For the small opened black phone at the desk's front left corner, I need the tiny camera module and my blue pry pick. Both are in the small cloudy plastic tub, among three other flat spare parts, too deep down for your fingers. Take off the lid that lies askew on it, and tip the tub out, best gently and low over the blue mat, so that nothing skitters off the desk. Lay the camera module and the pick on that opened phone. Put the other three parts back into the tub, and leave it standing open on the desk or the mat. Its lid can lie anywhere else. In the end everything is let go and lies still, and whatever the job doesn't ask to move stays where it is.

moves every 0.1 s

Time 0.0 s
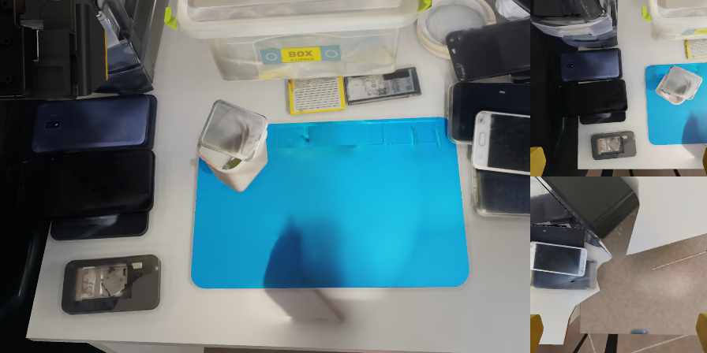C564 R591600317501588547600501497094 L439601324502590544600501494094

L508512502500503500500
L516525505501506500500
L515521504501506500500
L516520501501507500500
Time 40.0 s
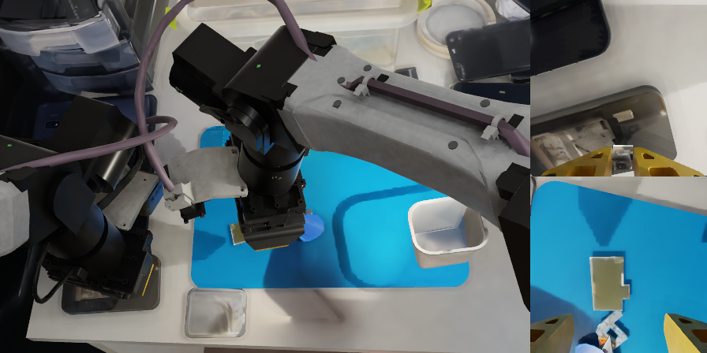C564 R475668318475597494478500598054 L438671301498600498596501472011

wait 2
L500504497
L499507495
L499507495
L497507492
L497508490497500501514
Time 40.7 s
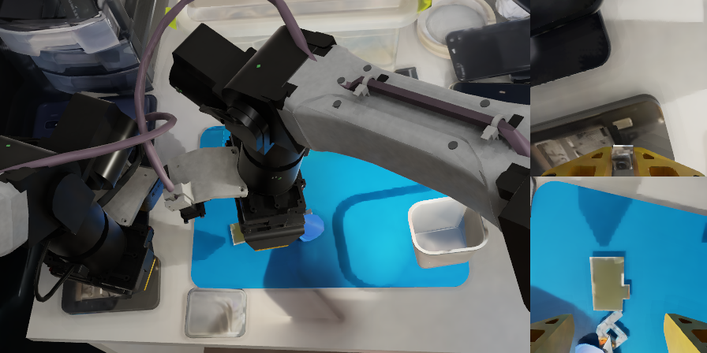C564 R475668318475597494478500598054 L438671303499600500596501472014

L497508490497500501512
L497508490497500501506
L497508489496500501500
L497506491497500501500
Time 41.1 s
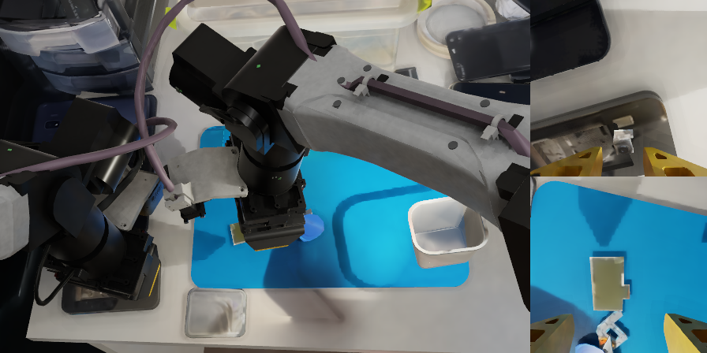C564 R475668318475597494478500598054 L438672301498600499596501472023

L498504494
L499503496
L500501498
L502491504505500498500
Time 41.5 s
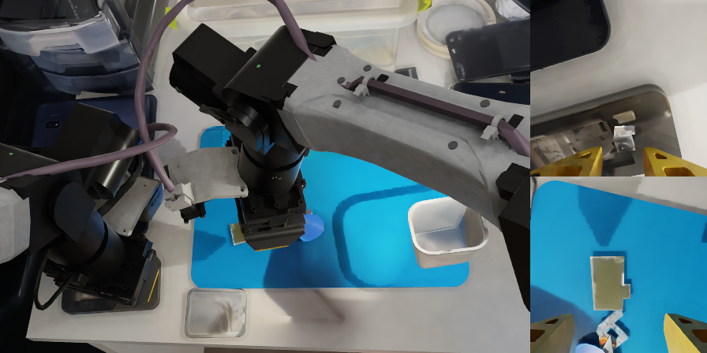C564 R475668318475597494478501598054 L437672300498600498596501472023

L503480509511500496500
L498472511514498495500
L492470509514496496500
L480472503508491499516
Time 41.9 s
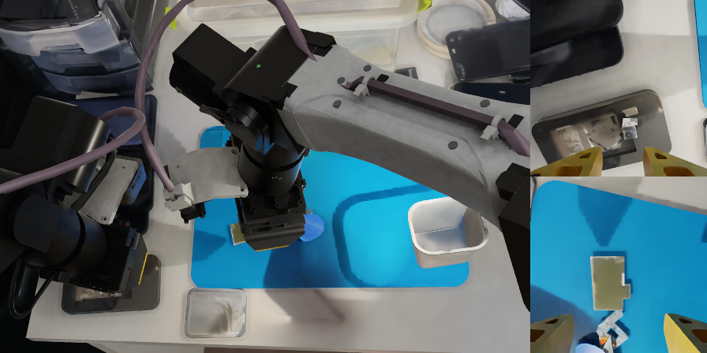C564 R475668318475597494478501598054 L436664303503599513597500477027

L472473499505489500516
L474477501503490501507
L478476506505492500507
L479474508505493501507
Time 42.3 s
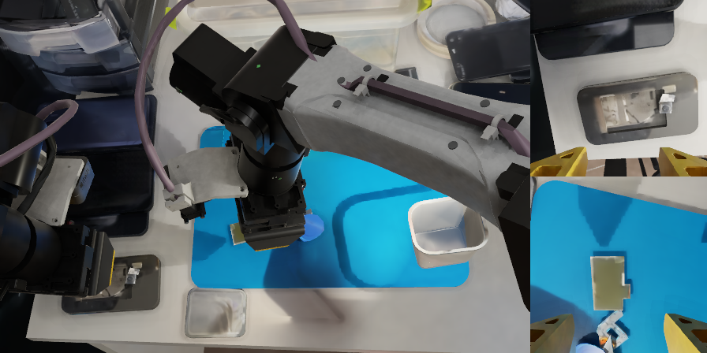C564 R475668318475597494478501598054 L427659301501599513600500491043

R497503498501500497500 L486479507505496501500
R494506495502499494500 L494484508505499501500
R491509496503499494500 L498489507503501500500
R488509500504499495500 L498490507
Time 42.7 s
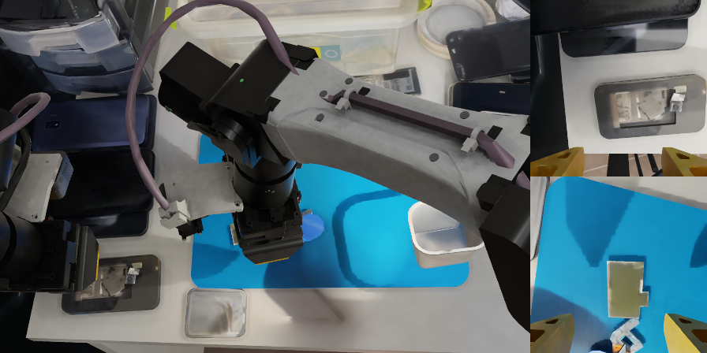C564 R475671315482598492475503597054 L425657301500599515600501494044

R492508504504501497500 L499490507
R493508508504502499500 L500490507503501501500
R495505508504502500500 L500492506
R494506507503502501500 L500496503
